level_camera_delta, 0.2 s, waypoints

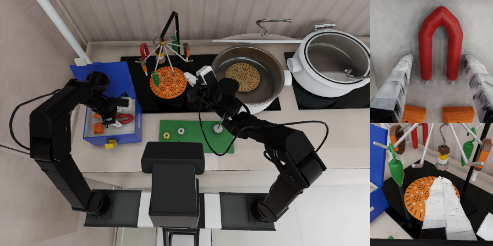R -1 558 399, -64 10 76, 77 0 64, 0. L -280 743 322, 25 97 3, 12 0 -99, 59. Camera 844, -1 93 37, 100 1 0

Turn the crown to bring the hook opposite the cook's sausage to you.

R490502514499500500500 L500500500500500500501
